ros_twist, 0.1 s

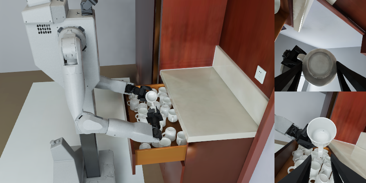R 478 -207 270, 6 97 24, 95 -13 28, 40. L 482 -81 285, 60 -78 20, 28 43 86, 68. Base. Camera 198 -1549 1342, 10 82 -56, 99 -13 0

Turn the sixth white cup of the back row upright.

right_twist: {linear: {x: 0.000, y: 0.000, z: 0.000}, angular: {x: 0.00, y: 0.00, z: 0.00}}
right_gripper: {position: 0.040}
left_twist: {linear: {x: -0.070, y: -0.082, z: -0.013}, angular: {x: 0.09, y: -0.04, z: -0.30}}
left_gripper: {position: 0.027}
cmd_vel: {linear: {x: 0.000, y: 0.000}, angular: {z: 0.00}}
